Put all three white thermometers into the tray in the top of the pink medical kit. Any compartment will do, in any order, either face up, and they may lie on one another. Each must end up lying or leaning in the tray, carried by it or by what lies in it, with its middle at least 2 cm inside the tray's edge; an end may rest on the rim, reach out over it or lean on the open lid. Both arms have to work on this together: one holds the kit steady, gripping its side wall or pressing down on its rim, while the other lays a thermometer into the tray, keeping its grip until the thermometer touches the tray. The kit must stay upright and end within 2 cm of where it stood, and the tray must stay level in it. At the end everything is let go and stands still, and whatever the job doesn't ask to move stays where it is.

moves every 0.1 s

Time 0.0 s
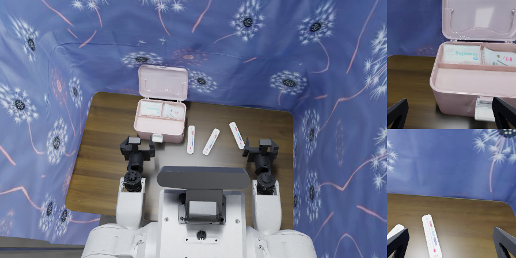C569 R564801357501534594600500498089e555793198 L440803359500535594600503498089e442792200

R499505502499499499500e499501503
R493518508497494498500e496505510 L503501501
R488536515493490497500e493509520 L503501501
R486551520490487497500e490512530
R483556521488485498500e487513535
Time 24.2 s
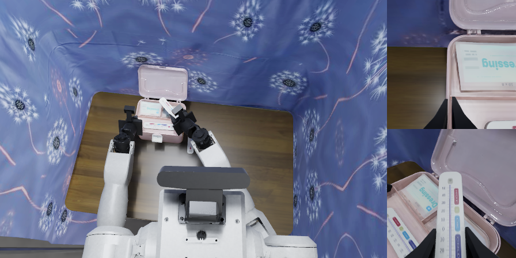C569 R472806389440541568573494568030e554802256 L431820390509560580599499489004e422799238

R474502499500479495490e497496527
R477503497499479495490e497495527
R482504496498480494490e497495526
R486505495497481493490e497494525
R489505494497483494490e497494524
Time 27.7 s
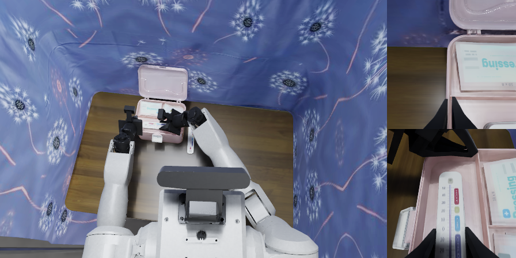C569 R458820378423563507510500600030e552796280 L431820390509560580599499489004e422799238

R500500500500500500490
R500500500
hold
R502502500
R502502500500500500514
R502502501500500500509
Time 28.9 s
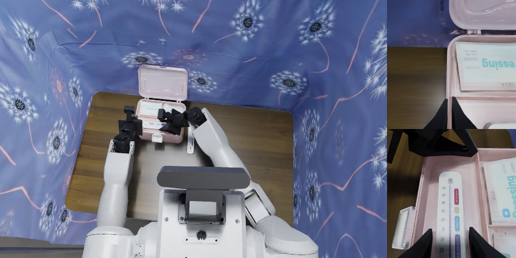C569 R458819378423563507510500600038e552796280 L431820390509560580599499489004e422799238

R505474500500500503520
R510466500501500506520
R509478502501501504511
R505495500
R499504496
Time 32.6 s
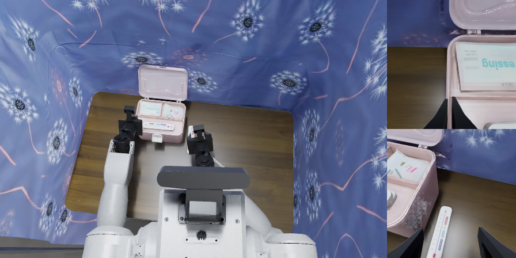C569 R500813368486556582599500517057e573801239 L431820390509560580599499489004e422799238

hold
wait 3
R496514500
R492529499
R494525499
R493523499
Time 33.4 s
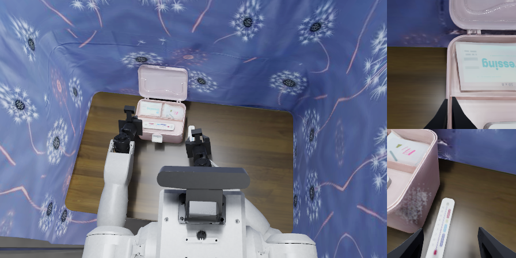C569 R498822367487556582599500516057e573801238 L431820390509560580599499489004e422799238

R490526501501501500500e488502496
R494522501e488502496
R490523498
R489527499
R492523499
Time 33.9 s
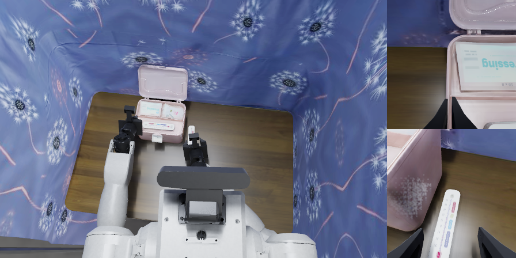C569 R496834367488556582599499515057e570801237 L431820390509560580599499489004e422799238

R492523500
R490525503
R494521503
R496516502
R497513505
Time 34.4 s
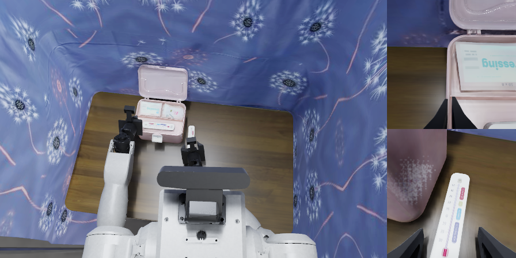C569 R493846367488556582599499515057e567802238 L431820390509560580599499489004e422799238

R498513505
R497510503
R497504503
R497501503
R503501503500500500485
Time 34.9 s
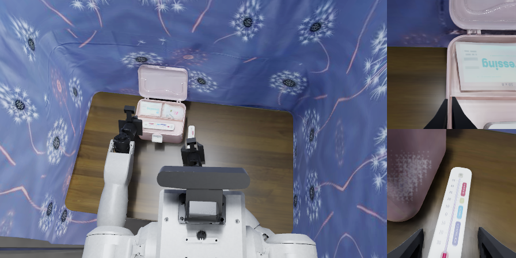C569 R493850367488556582599499515057e566802239 L431820390509560580599499489004e422799238

R508501503500500500485
R512500503500500499471
R513500502500500499480
R510500503500500500491
R505500502500500500491
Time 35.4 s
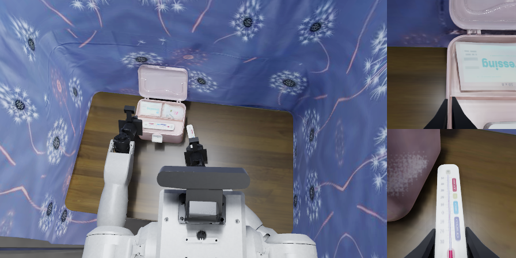C569 R496850368486556582599500516031e569802239 L431820390509560580599499489004e422799238

R504488502500501500491
R505476503
R506461506
R506453506502500500490
R507449506
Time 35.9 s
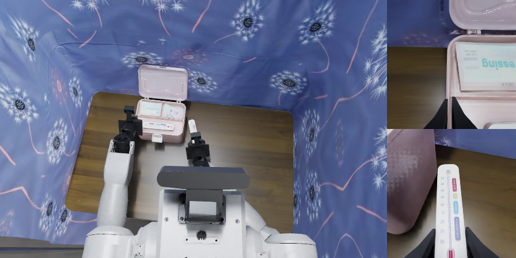C569 R498837369487556582599499516031e571801239 L431820390509560580599499489004e422799238

R506450506
R505450506502500501490
R504449506
R505449506
R505448507503500501490
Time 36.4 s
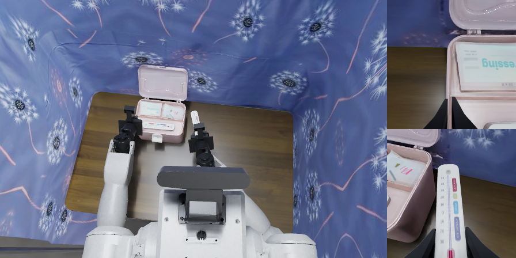C569 R502812371487555582599499516031e572801240 L431820390509560580599499489004e422799238

R502465507503500501490
R498486503
hold
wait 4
R499499502e499500501
R497499504501498500490e498500502
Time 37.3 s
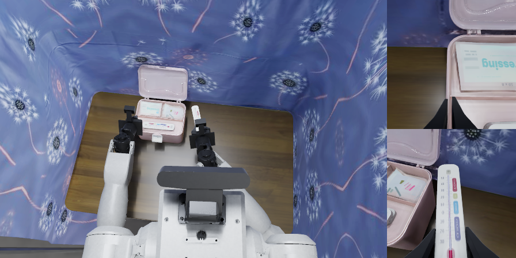C569 R502805372487553584599499516030e572801242 L431820390509560580599499489004e422799238

R493498507502496501490e498500504
R489496511503495502490e496501507
R487493515504494502490e495501510
R484491517505492502490e493501511
R481492518506490502490e492501512
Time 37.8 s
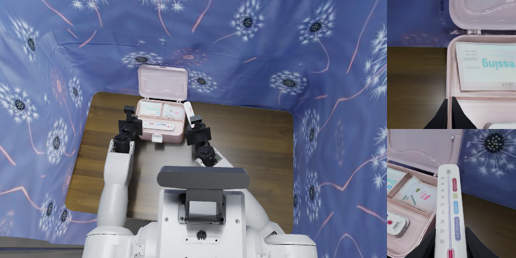C569 R495804378474548584596501529030e569802245 L431820390509560580599499489004e422799238

R480493518506488502490e492501513
R478493518505487502490e491500515
R477492518505486501490e490500517
R475493516505485501490e489500518
R474494513505484500490e489499518
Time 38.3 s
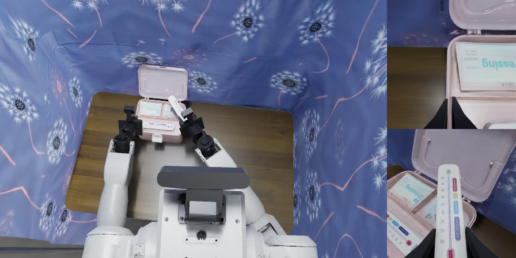C569 R484802384454541578586500551030e565802251 L431820390509560580599499489004e422799238

R475497511504483499490e489499518
R476499509503482499490e488499519
R479500507502482498490e488498519
R480502503501482497490e488498519
R482504500501482496490e489497518
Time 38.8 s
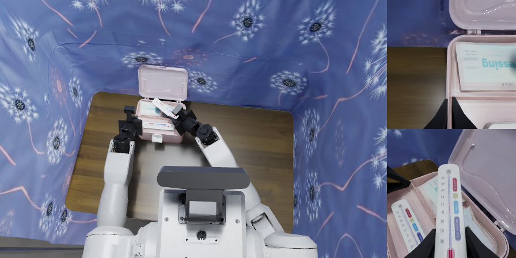C569 R472804386431541560564496576030e560801260 L431820390509560580599499489004e422799238

R484506498500482496490e489497518
R487507497499483495490e489497518
R490508496498484495490e489496517
R492507495497484495490e490496516
R495507494497485495490e491496515
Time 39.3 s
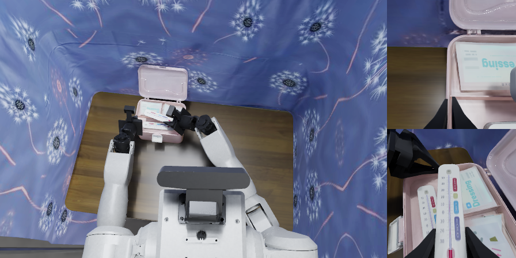C569 R465810382420550534536496593030e555800268 L431820390509560580599499489004e422799238

R498507495497487495490e492497513
R499506494497489496490e493497511
R500505495497491497490e494497509
R501504496498493497490e495498507
R501502498499495497490e496498506
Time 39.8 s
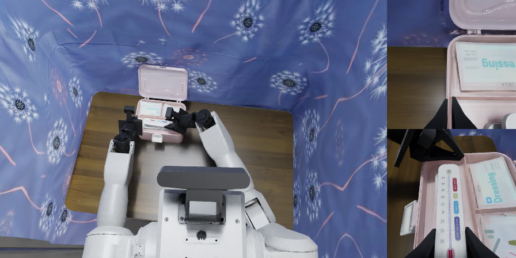C569 R465814378420558514517500599030e552799272 L431820390509560580599499489004e422799238

R500500499499496499490e498499505
Re499499503
R501498502
R501498501
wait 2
R500502502
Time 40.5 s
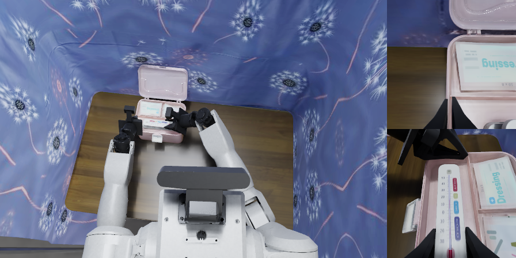C569 R465814378419558511514501599030e552798273 L431820390509560580599499489004e422799238

R500505503501501499490
R500506502
R500507500
R499508499
R499508499
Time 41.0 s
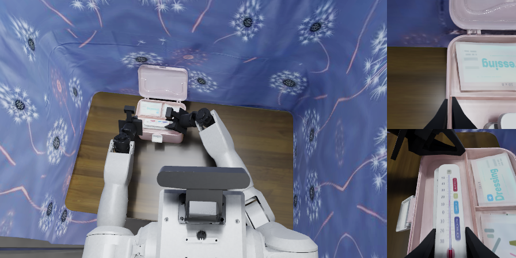C569 R465816379420559512515500599030e552798274 L431820390509560580599499489004e422799238

R499506499e505500501
R499506499e506500501
R501507498
R503507500
R501507500
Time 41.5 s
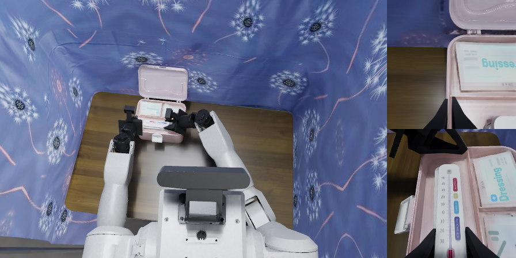C569 R464818379419558512515500599030e552798274 L431820390509560580599499489004e422799238

R502508500
R502510500
R500500500500500500490
R500500500
hold
R500503499
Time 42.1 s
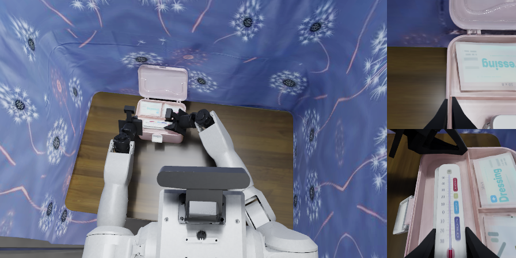C569 R464818379419557512514499599030e552798274 L431820390509560580599499489004e422799238

R501503499500500500514
R501502499500500500509
R501502499500500499505
hold
hold
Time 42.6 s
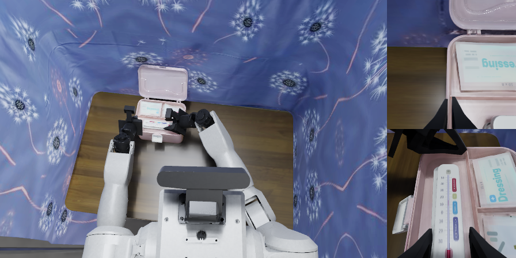C569 R464818379419557512514499599039e552798274 L431820390509560580599499489004e422799238

hold
R500492500 L500499500500500500520
R501484500 L500499501500500500520
R506473500500500503505 L500494500500500500516
R511465500501500505505 L500488500
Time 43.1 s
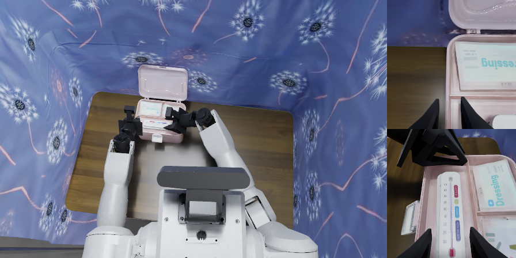C569 R465811379418556512514500599041e553798274 L431819389509560579599499489023e421799238

R510474501501500503500 L501488501
R514477499501500504509 L500481498503500500500e490497497
R517471497500500506509 L497473495505500499500e488496492
R512479497500500505505 L496474493505500500500
R505494499 L496486493504500500500
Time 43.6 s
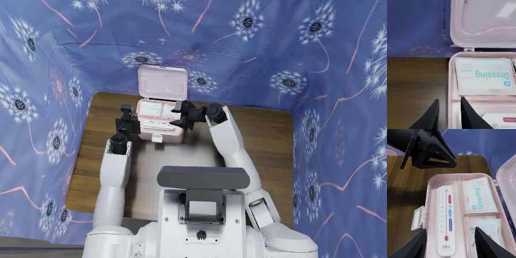C569 R472798380414549514515499599051e556798274 L430808388509555583599500489023e418798236

R499502498 L499492494504500499500
R498502497 L499494495
R499501498 L499494495502500500500e489496493
L499492497503500500500e487495494
L496492497503500501500
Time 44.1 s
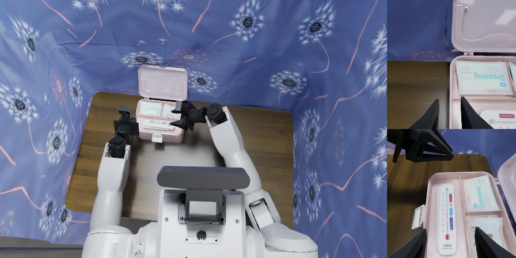C569 R472799379414550514515499599051e557798273 L430805386510551586599499489023e416797233

L498496496
L500498498
hold
hold
hold
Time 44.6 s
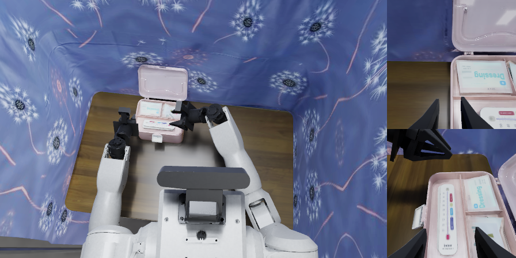C569 R472799379414550513515500599051e557798273 L430805385510550586599500489023e415797232

hold
hold
hold
hold
hold
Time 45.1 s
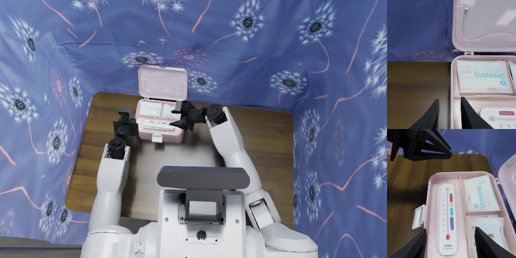C569 R472799379414550513515500599051e557798273 L430805385509550586599500489023e415797232

hold
hold
hold
hold
hold
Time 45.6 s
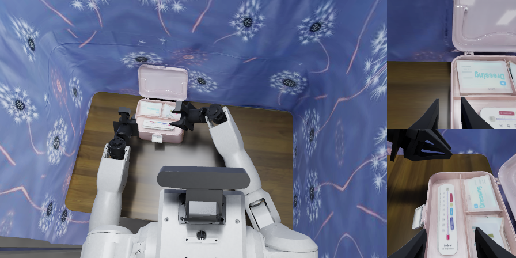C569 R472799379414550513515500599051e557798273 L430805385509550586599500489023e415797232

done
